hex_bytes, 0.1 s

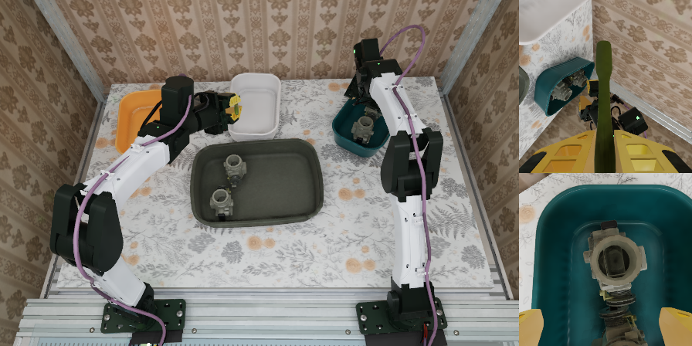R 281 841 724, 25 87 44, 83 4 -55, 75. L -89 708 608, 67 38 63, -8 -82 57, 12. Camera 956, -4 86 50, 100 5 0

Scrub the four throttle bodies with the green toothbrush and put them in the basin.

7FD80680680080080030F800800800800800800FFF
